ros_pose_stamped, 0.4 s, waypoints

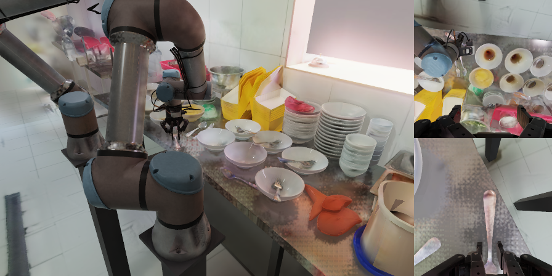R 379 212 16, 0 0 -100, -87 50 0, 25. L 379 365 470, 48 0 -88, -3 100 -1, 88. Camera -281 -689 598, 61 63 -47, 72 -70 0
right_pose: {position: {x: 0.3787, y: 0.2120, z: 0.0158}, orientation: {x: -0.500, y: 0.866, z: -0.001, w: 0.000}}
right_gripper: {position: 0.0249}
left_pose: {position: {x: 0.3787, y: 0.3649, z: 0.4705}, orientation: {x: -0.014, y: 0.969, z: -0.002, w: 0.247}}
left_gripper: {position: 0.0876}

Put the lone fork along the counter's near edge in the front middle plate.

right_pose: {position: {x: 0.3794, y: 0.2124, z: 0.0178}, orientation: {x: -0.499, y: 0.867, z: -0.001, w: 0.000}}
right_gripper: {position: 0.0001}
